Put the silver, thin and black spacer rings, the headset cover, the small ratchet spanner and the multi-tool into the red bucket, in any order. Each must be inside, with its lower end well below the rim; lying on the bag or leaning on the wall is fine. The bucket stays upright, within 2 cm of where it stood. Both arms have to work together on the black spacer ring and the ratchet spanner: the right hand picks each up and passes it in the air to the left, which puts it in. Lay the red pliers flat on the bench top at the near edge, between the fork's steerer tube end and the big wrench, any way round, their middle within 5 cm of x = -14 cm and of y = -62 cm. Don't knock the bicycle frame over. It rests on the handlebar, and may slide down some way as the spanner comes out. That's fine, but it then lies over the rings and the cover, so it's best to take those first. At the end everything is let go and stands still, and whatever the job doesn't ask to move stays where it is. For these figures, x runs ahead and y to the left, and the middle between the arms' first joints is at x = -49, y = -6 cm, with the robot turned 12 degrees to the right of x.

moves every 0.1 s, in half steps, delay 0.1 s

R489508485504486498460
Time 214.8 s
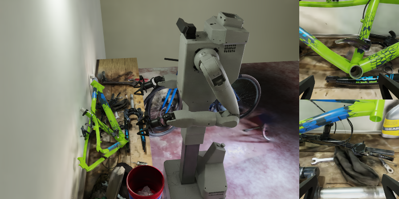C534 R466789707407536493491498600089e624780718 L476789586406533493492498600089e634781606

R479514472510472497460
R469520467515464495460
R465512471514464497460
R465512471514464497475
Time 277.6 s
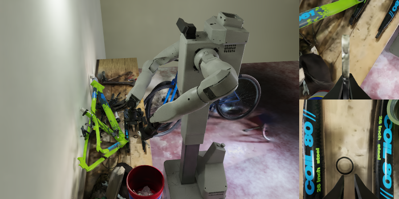C534 R469821614507594466401503488014e505755733 L486774543464590523581518556008e582653501

R505518494 L505488424497500490493
R502504498 L503488424
L505488424498500498493
L505488426
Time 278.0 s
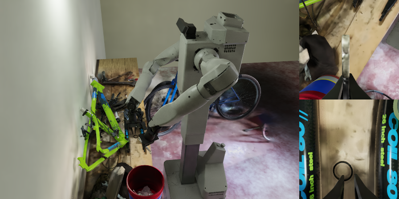C534 R469824613507594466401503488014e506756731 L488773529470593522582513556008e582647503

Re490490499 L503488426
Re488488499 L501490426
L505494424
L505500426
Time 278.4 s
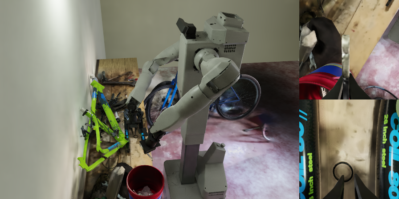C534 R469825613506594467401502488014e505755731 L490772514471593522582513556008e584645503

L503502426
R504502500 L503506428e515524489
L505512428502498504493e515532487
L504524434
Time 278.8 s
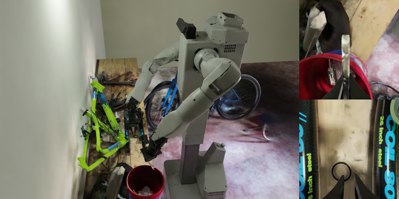C534 R469824613506594466401502488014e504755731 L491772499470593521582514555008e585647503

Re488488501 L502530434
Re488486501 L498540442
R496498502 L499552448
R494496499 L500568462
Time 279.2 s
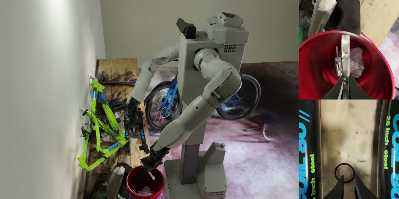C534 R470825613507594467401503488014e503753731 L491777486469593521582515556008e586656500

L499576470
R502504502 L496582480502500496493
R502504502 L499582488
Re488486501 L507564495
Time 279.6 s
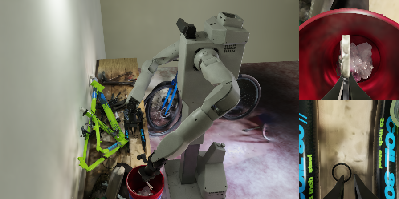C534 R469824613506594466401502488014e503753731 L487788480469593521582516554008e587671497

Re486484501 L514558499e530588497
R496496502 L512550497e538598502
R496496498 L494532495e548610505
L508538497e549614511
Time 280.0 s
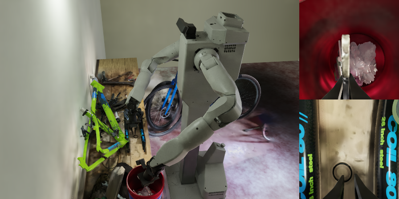C534 R469824613506594466401502488014e502751731 L487796480469593521583515554008e591688496

R504504500 L508540497e545620516
L485528505504496504493e535610517
Re486484499 L480532504504496504493e520602520
Re486482499 L482536504504498504493
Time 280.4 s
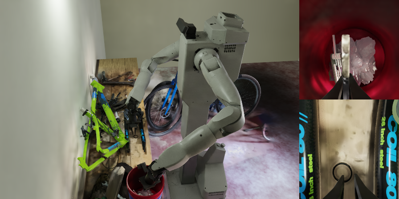C534 R470824613506594466401503488014e501751731 L489802478472594521583513555008e597703498

R494496499 L486536501
R496496500 L484522500
R504502500 L486514503
R506504503 L490512501
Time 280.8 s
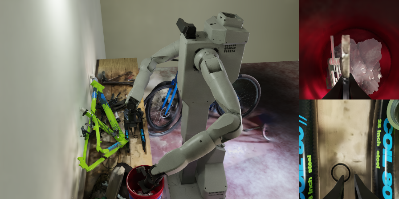C534 R469824612506594466401502488014e500749731 L488809478471593521582513556008e597715501

L490512499
Re488486499 L494514501
Re488484499 L496518504
R496496500 L496516504
